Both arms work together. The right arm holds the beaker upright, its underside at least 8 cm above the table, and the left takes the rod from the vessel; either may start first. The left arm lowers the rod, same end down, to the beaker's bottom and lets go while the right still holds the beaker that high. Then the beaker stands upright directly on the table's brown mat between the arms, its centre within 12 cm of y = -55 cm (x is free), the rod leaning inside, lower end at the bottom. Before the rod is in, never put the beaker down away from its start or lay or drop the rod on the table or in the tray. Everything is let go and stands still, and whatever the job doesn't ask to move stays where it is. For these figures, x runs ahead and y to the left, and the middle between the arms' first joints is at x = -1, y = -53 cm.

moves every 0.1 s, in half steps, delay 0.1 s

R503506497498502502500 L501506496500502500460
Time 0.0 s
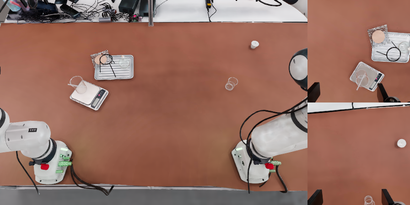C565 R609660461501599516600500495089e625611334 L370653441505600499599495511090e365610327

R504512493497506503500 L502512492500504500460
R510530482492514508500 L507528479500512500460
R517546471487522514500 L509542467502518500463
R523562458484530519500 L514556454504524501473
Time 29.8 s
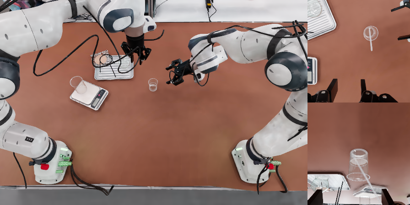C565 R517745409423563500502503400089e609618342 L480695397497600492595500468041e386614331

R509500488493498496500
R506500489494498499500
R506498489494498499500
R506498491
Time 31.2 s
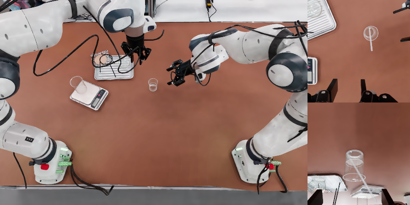C565 R518745407423564497503500400089e609617341 L480695397497600492595500468041e386614331

hold
hold
hold
hold
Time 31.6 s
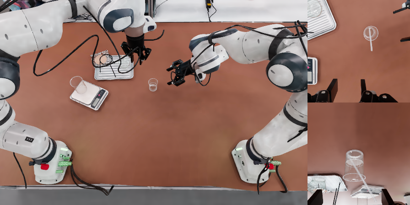C565 R518745407423564498503500400089e609617341 L480695397497600492595500468041e386614331

hold
hold
hold
hold
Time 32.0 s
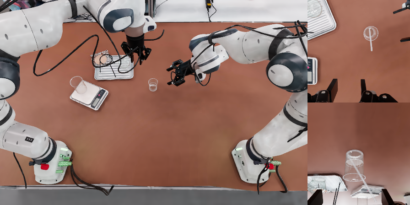C565 R518745407423564498503500400089e609617341 L480695397497600492595500468041e386614331

done
